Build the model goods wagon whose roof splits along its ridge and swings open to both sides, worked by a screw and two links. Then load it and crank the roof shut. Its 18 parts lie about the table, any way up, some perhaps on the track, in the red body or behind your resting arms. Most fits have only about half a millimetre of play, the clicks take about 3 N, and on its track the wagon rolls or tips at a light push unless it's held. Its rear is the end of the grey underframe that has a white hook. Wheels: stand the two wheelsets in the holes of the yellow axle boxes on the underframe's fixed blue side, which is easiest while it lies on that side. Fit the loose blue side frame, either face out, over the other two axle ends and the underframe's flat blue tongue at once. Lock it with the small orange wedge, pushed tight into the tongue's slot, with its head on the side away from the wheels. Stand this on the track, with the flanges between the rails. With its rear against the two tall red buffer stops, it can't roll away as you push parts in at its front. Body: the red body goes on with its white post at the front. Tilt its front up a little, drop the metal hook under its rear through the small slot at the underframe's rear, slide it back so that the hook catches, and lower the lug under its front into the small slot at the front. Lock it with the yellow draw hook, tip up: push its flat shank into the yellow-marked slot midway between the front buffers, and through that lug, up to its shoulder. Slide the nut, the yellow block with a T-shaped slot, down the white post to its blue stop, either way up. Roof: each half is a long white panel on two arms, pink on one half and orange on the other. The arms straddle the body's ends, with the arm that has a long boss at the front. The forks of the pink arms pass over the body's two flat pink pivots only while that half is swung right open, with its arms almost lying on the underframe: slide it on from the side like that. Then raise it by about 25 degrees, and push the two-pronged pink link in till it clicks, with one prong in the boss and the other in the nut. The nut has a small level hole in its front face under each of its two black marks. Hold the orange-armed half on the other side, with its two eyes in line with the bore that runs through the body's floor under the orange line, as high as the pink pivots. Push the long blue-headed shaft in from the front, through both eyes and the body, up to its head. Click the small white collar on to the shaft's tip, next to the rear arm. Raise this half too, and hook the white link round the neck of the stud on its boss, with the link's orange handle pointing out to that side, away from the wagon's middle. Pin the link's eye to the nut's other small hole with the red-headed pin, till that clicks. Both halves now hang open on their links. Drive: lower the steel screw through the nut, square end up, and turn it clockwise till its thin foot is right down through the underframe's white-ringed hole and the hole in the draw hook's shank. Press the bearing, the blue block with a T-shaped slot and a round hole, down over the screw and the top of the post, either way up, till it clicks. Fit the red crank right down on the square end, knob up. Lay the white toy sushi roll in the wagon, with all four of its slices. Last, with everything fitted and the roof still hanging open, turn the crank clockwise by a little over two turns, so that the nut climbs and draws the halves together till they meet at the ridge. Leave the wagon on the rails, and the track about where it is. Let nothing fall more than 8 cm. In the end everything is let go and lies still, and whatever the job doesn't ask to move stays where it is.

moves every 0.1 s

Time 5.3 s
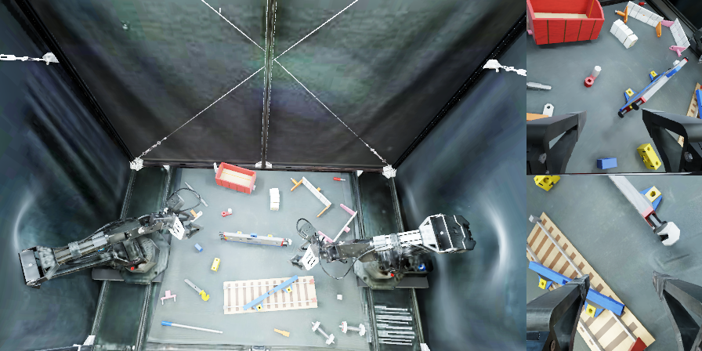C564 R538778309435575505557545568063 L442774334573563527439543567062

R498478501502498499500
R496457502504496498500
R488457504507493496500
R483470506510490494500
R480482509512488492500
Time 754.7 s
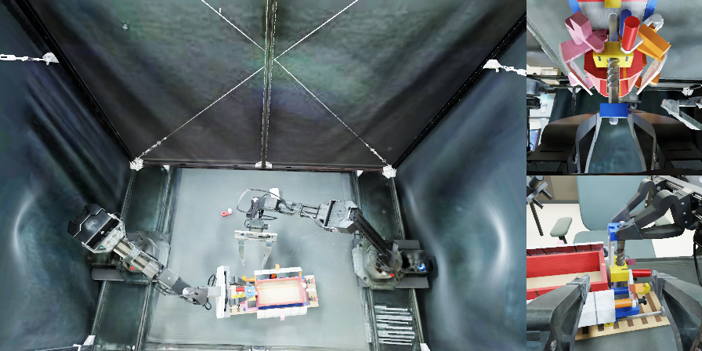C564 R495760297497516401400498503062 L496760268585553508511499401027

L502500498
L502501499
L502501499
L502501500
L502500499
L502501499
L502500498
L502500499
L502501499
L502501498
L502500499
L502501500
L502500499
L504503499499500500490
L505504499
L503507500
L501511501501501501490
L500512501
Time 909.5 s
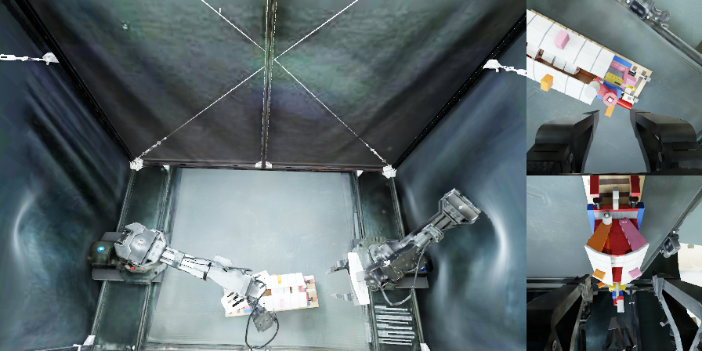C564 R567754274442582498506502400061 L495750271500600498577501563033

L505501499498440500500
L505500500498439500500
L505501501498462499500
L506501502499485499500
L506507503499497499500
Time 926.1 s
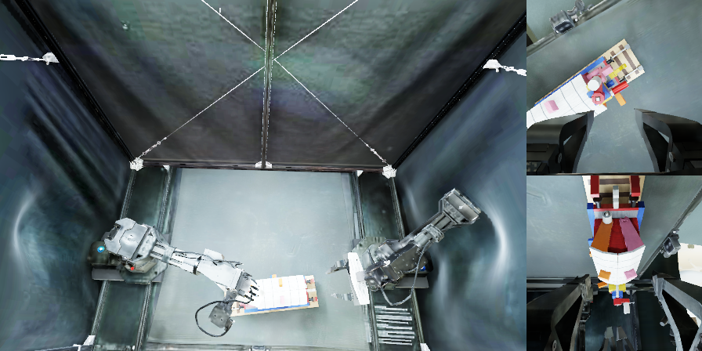C564 R567754274442582498506502400061 L490744271499600499589501455045

L469496512500500499505
L466501513501500500505
L469502512
L468502512500500501505
L466503513
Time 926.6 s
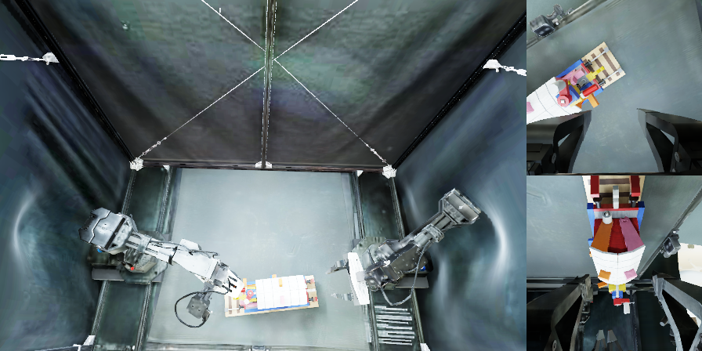C564 R567754274442582498506502400061 L476742277499600499589500455053

L469503513
L468503514
L468504513
L470505513
L482505508
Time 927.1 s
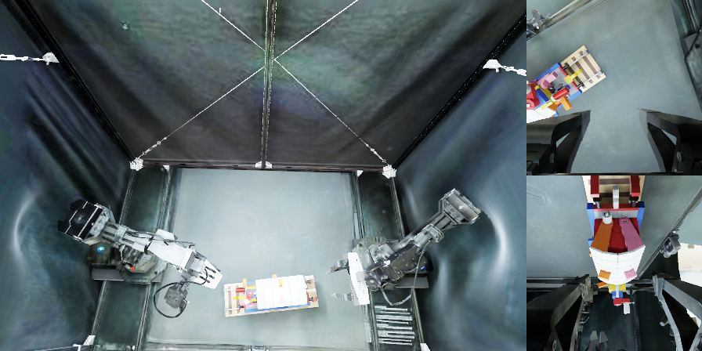C564 R567754274442582498506502400061 L461741282500600498589499455054

L486505507501500501508
L487506507501500501508
L487505507
L490505506
L492505505
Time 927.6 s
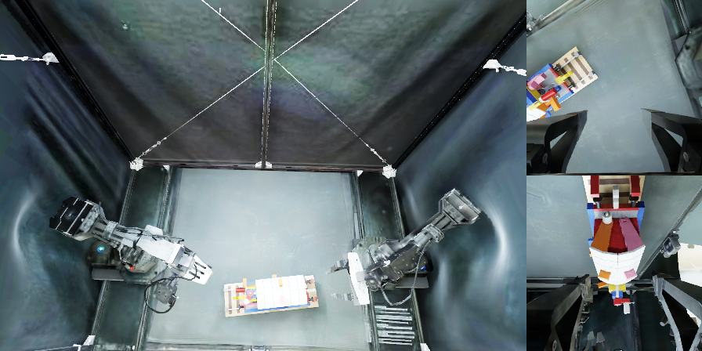C564 R567754274442582498506502400061 L455741285501600498589498455061

L493506504501500503500
L494506504501500503500
L495506504
L494506504
L496505503
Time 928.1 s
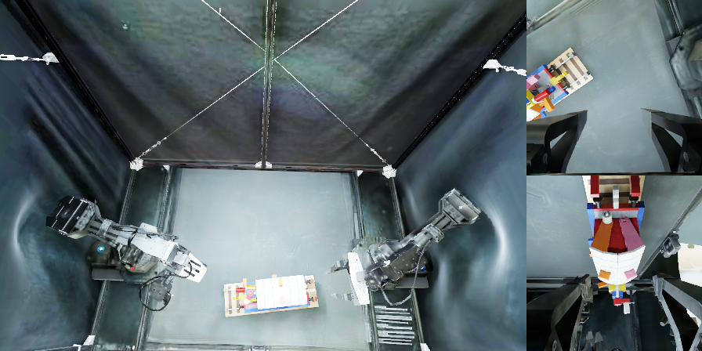C564 R567754274442582498506502400061 L452741286501600498589498455061

L499506502
L501506501
L502506501501500503500
L503506501
L503506501
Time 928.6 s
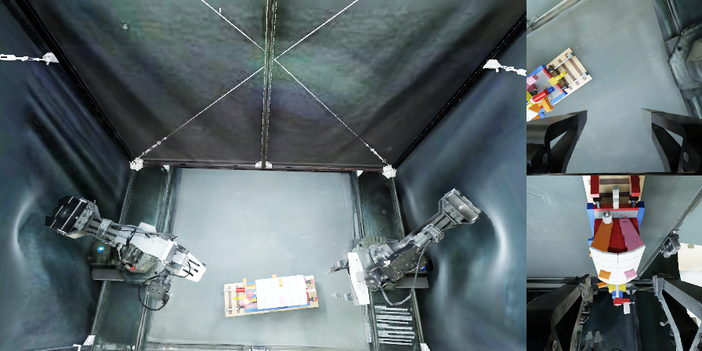C564 R567754274442582498506502400061 L451741286501600498589498455061

L503505501
L503506501
L503506501
L503505501
L503506501
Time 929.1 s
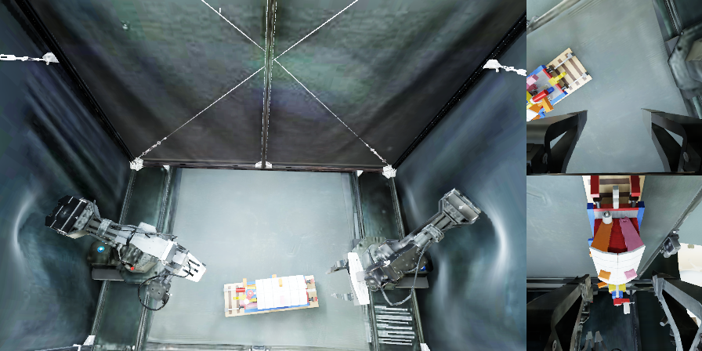C564 R567754274442582498506502400061 L451741286501600498589498454061

L503505501
L503506501
L503505501
L503505501
L503506500
